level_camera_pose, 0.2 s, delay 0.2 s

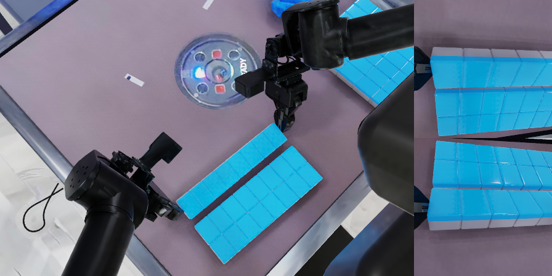R 182 935 369, 6 83 -56, -54 50 68, 0. L -69 935 164, 53 83 -17, 56 -49 -66, 0. Camera 972, 0 94 34, 100 0 0
R545734342506583444446550568000 L483734291553583483556451434000

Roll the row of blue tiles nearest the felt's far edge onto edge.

R542730336486591462435521574000 L489730293540591506560479422000
